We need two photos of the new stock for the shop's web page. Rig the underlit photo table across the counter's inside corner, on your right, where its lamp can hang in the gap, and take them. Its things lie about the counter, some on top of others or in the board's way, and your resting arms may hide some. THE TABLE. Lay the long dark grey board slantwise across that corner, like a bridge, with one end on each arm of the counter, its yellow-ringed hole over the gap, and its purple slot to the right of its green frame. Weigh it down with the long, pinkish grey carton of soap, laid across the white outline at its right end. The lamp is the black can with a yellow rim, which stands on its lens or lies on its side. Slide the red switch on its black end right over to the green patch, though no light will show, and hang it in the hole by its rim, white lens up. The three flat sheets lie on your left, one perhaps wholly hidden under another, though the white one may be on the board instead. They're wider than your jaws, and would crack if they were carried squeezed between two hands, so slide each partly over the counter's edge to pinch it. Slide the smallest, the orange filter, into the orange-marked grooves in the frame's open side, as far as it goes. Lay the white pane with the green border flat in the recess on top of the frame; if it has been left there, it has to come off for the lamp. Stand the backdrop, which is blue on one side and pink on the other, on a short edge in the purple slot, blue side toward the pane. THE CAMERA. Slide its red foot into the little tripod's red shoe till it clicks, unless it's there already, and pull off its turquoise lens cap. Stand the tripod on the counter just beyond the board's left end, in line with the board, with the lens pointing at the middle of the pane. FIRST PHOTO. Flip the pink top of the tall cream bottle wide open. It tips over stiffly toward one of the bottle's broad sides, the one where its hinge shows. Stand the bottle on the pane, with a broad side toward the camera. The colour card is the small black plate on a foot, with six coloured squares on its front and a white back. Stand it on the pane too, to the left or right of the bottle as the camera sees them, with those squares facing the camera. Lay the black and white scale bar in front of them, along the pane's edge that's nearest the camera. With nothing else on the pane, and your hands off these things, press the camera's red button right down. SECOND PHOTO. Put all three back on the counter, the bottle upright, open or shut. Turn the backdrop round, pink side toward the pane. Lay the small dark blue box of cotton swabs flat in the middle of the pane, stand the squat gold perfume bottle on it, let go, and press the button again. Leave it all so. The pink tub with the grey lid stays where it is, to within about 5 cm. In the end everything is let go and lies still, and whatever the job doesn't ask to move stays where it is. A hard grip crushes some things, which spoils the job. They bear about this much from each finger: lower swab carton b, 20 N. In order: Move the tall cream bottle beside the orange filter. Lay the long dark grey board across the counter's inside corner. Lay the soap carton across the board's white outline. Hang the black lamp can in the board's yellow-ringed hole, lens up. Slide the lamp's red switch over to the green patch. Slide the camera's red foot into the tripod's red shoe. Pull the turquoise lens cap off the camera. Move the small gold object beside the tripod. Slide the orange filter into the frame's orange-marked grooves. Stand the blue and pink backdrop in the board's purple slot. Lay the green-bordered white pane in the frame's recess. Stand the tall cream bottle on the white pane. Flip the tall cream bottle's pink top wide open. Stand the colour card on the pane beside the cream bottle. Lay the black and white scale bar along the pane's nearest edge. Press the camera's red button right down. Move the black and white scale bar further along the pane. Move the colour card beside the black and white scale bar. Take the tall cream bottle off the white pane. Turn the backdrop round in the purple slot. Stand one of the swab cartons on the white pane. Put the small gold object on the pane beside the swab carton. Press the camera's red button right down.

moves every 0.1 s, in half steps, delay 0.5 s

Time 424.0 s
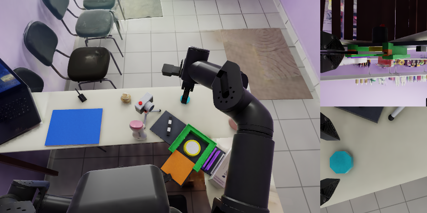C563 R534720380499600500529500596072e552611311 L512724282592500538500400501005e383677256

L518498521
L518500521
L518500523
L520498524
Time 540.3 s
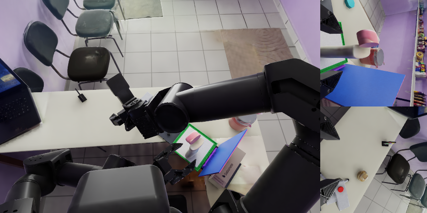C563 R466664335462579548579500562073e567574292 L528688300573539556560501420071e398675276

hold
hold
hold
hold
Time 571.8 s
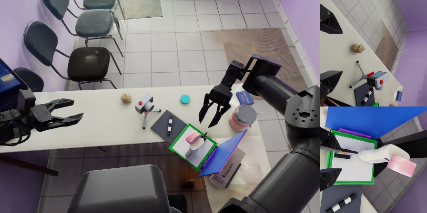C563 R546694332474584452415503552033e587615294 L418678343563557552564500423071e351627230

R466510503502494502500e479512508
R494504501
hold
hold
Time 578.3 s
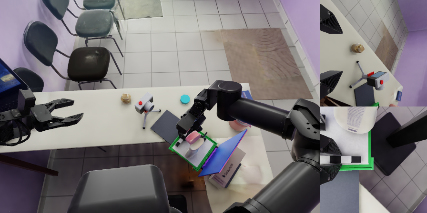C563 R527718324478594473424500565023e595620287 L418678343563557552564500423071e351627230

hold
R502472502
R504444506
R503430512
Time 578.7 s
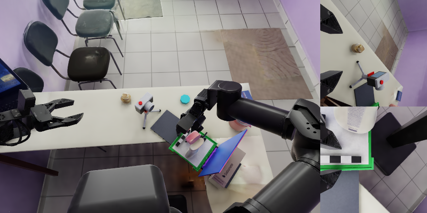C563 R527718324478594474424500565039e595620287 L418678343563557552564500423071e351627230

R501428512
R501456508
R499482506
hold
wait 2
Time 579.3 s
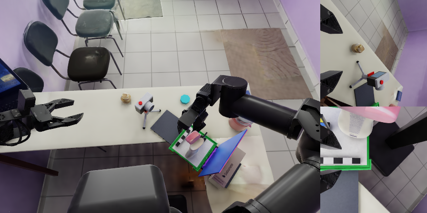C563 R528709324478594472424501565039e597617285 L418678343563557552564500423071e351627230

hold
R510486519500508502500e504500496
R536456565501526506500e509502487
R570422611501544510500e516504479
R593398623501554514500e520504474
R595400602502550518500e518502474
R572430564503534514500e514502481
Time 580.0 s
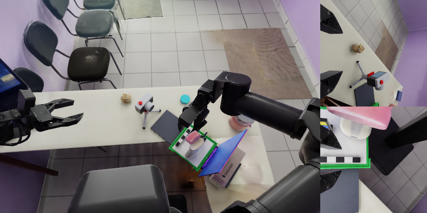C563 R528704325478594473424500565039e598616284 L418678343563557552564500423071e351627230

R532472527503514506500e505502492
R504496506
hold
hold
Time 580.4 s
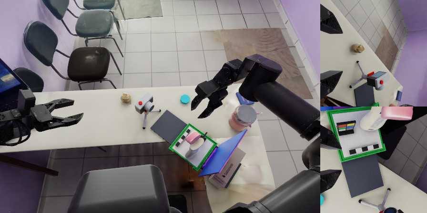C563 R542688345463591481447496585039e600616281 L418678343563557552564500423071e351627230

hold
L500500504498500502500e499496508
L503500512497504506500e498484526
L510496523497508512500e496468550
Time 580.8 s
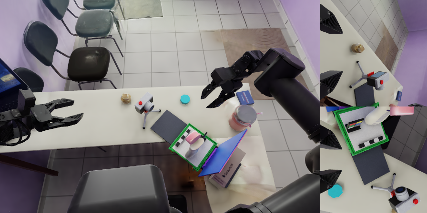C563 R549681350458590487457493590039e602616278 L418678343563557552564500423071e350627231

L523496534495512516500e500454576
L542500541494516519500e508448600
L566502545492520521500e520448619
L590492547494524521500e533448630
L618484546495528516500e550456636
L641492530493528513500e563470633
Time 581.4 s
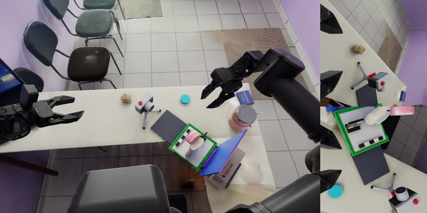C563 R549682350458590487457493590039e602616278 L419677347561562549562502421071e351623237

L656496515493528509500e575480626
L661496500492528505500e580490612
L654498489492524501500e580498596
L637498480494522499500e573504576
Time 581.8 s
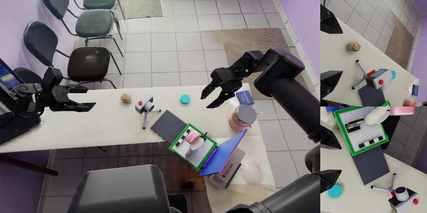C563 R548681350458590487457493590039e602616278 L433676356558572538550505413071e355613260

L604500477494518501500e559506555
L565500482496510500500e537504533
L529500491e515502513
L506502499
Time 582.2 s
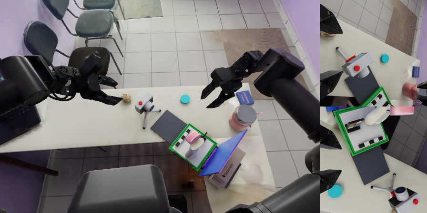C563 R548681350458590487457493590039e602616278 L463674359560576524533503406071e369609283

hold
hold
hold
hold
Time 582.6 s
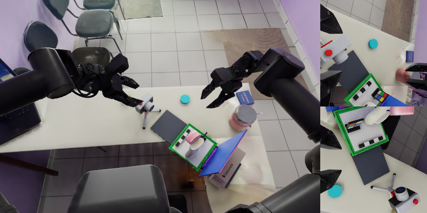C563 R548681350458590487457493590039e602616278 L481673355562577515523500403071e379610293

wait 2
L500512500500500500460
L500522500500500500460
L500526498500500498460
L500524498498500500460
L498522498498500500467
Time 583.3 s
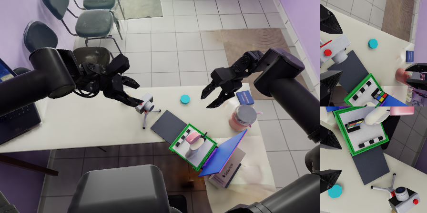C563 R548681350458590487457493590039e602616278 L481674356562577515524500403071e379610293

L500520500500500500479
L500520498500500500495
L500516498
L500514500
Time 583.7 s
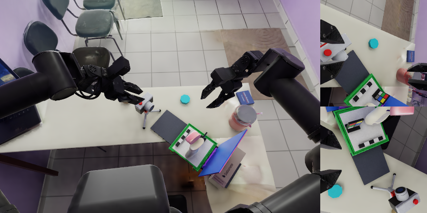C563 R548681350458590487457493590039e602616278 L481677356563577515523500403027e379612293

L500512500
L500512498
L500510500
L498510500
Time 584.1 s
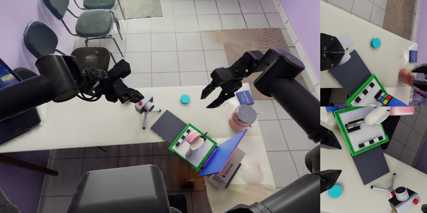C563 R548681350458590487457493590039e602616278 L481681356562577515523500403000e379613294

L498510500
L500510500
L500508500
L498508500
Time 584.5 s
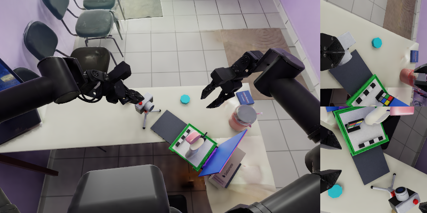C563 R548681350458590487457493590039e602616278 L481683355562577515523500403000e379614294

L498508500
L500508500
L500508502
L498510502
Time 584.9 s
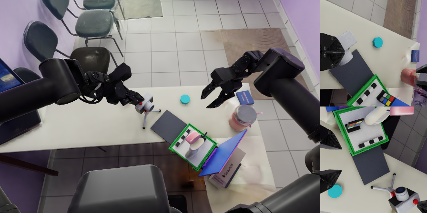C563 R548681350458590487457493590039e602616278 L481685355562577515523499403000e379615294

L498510500
L500510498
L500508498
L498506498
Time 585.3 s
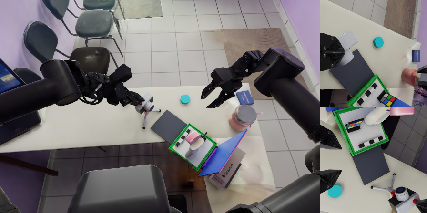C563 R548681350458590487457493590039e602616278 L481686355562577515523500403000e379616294

L498506498
L498506498
L498504498
L498504498
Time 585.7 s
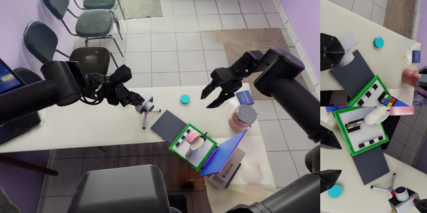C563 R548681350458590487457493590039e602616278 L481687356563577515523500403000e379616294

L498504498
L498504498
hold
hold
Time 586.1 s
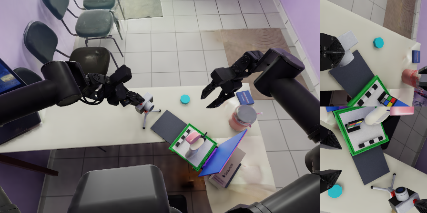C563 R548681350458590487457493590039e602616278 L481687356563576515523500403000e379616294

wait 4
L500492498
L500480498
L500468500
L502460504
L502460504
L502458504
L502466504
L503478506
L502486504
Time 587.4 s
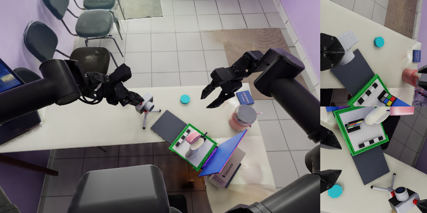C563 R548681350458590487457493590039e602616278 L481685355562577514524499403000e379615294

L502488504
L502488504
L502490504
L500492502
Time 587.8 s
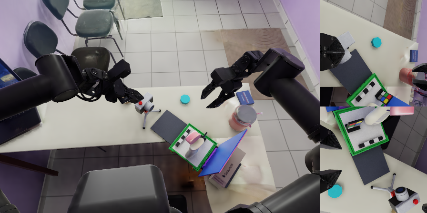C563 R548681350458590487457493590039e602616278 L481680355562577514523499403000e379613293

L500496502
hold
hold
hold
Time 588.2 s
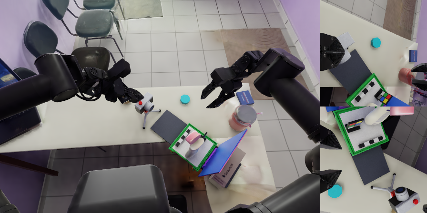C563 R548681350458590487457493590039e602616278 L481679355562577514523499403000e379612293

R485510489500494496500e498498502
R450536456499476490500e495496508
R415562415499456484500e489494515
R404570384499446484500e487494517
R418560381499450488500e489492515
R451540414499466492500e493494509
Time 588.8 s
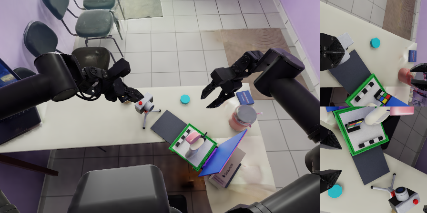C563 R548682350458590486456493590039e601616279 L481679355562577515523500403000e379612293

R481516461500486496500e496496504
R497502492
hold
hold
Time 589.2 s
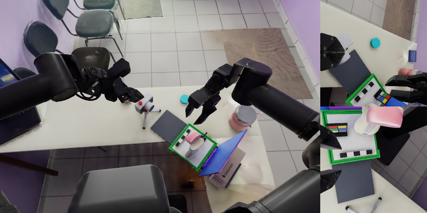C563 R532694333473593476431498572039e600615281 L481679355562577515523500403000e379612293

hold
R500532500
R500560498
R501568492
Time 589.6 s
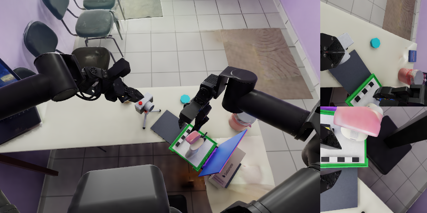C563 R528697325477594473424500565039e599615282 L481679355562577515523500403000e379612293

R501564492
R499560492
R501538492
R501532494
R498536498
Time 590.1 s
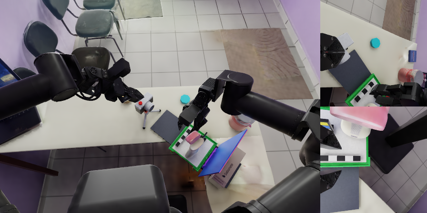C563 R527704325477594474424500565039e598617283 L481679355562577515523500403000e379612293

R499532494
R501516494498500500461
R502506498500500500461
R500502500500500500470
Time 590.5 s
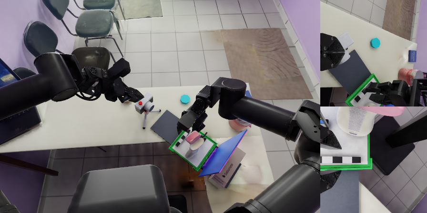C563 R527713324477594474424500565039e596620285 L481679355562577515523500403000e379612293

R502502500500500500488
R502502500500500500487
R500502500500500500487
R500476500
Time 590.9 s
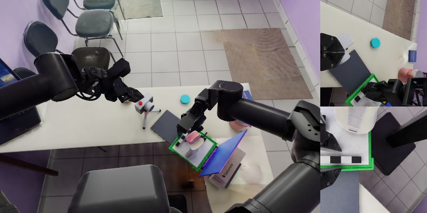C563 R527718324477594473424500565022e596621286 L481679355562577515523500403000e379612293

R502452500
R500460504
R499482506
R498496502
R498496502
R500496502
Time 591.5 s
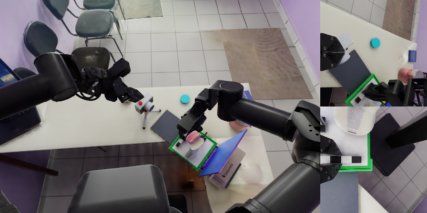C563 R527716323478594473424501565014e596621286 L481679355562577515523500403000e379612293

hold
hold
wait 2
R520494520500510500490
R540488543500518500490
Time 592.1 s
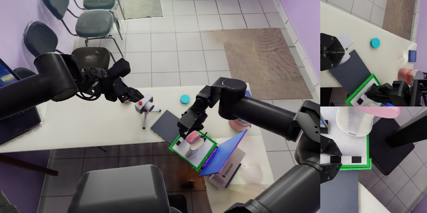C563 R527712324477594473424500565014e597619285 L481679355562577515523500403000e379612293

R553486556500524498490
R535492539500518500490
R535496539502518500490
R546500548502522500490
R553500556500524500490
R537502539500516500490
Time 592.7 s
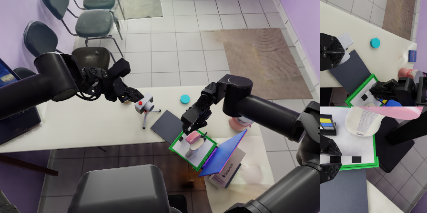C563 R532711329475594475430501571014e598619284 L481679355562577515523500403000e379612293

R535510537500516498490
R540516543500520500490
R548518550500524500490
R529514530500514500490
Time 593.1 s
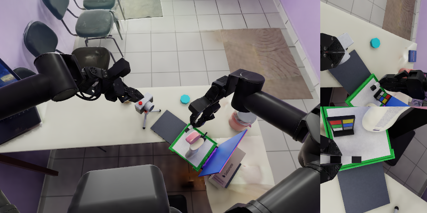C563 R541709338472594479441500581014e599619283 L481679355562577515523500403000e379612293

R522530524500510500490
R522546528500512500490
R528550526498514498490
R522544520498510498490
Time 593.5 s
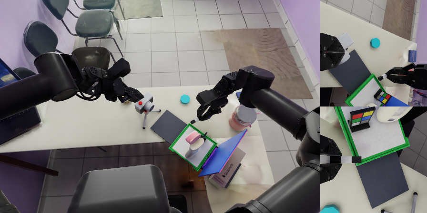C563 R549711347469594483453500588014e598620284 L481679355562577515523500403000e379612293

R513528511
R504526504
R502526504500502502490
R502528502
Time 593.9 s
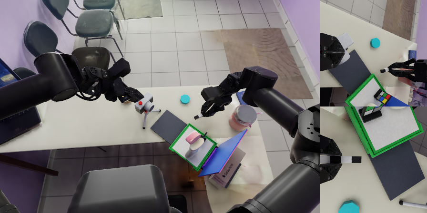C563 R555716353468594487462500592014e595623286 L481679355562577515523500403000e379612293

R502524502
R500520502
R500516502500502500490
R500510502
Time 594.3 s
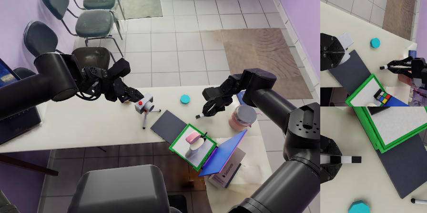C563 R557722356468594488465500594014e593626289 L481679355562577515523500403000e379612293

R498510500
R498514500
R498516500
R498512500
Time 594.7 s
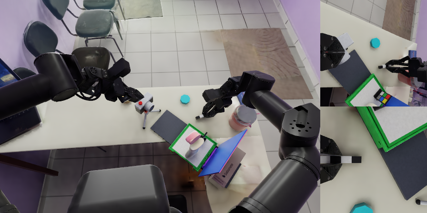C563 R558726356467594488466500594014e591628290 L481679355562577515523500403000e379612293

R498508500
R498504500
R500504498
R500504498
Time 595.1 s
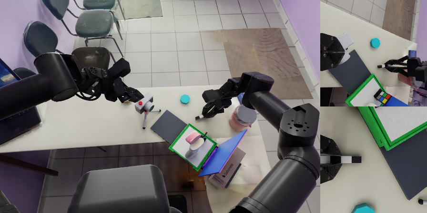C563 R558728356467594488467500594014e591629290 L481679355562577515523500403000e379612293

R500504500
hold
hold
hold
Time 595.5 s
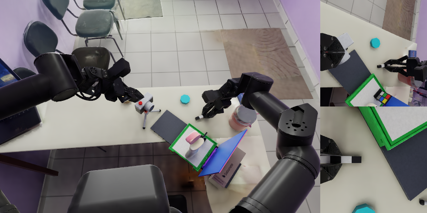C563 R558729356467594488467500594014e591630290 L481679355562577515523500403000e379612293

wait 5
R500502498500500498527
R500502498500500498527
R500500498500500500523
R502498500500500500510
hold
hold
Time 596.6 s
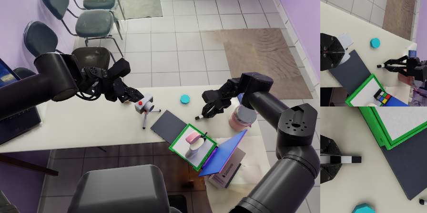C563 R558729357467594488467500594015e590630290 L481679355562577515523500403000e379612293

hold
hold
R504472502
R504444502
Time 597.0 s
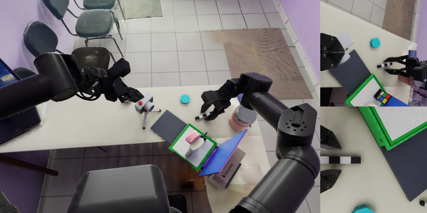C563 R558729356467594488466500594039e591630290 L481679355562577515523500403000e379612293

R505428508
R503426508
R501454508
R499482508
R498498502
hold
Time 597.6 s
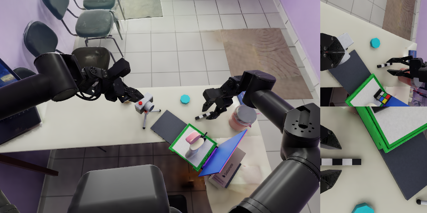C563 R559723356468594487466501594039e593627289 L481679355562577515523500403000e379612293

hold
hold
R493490493500496500500e504496498
R486466471498484502500e513484487
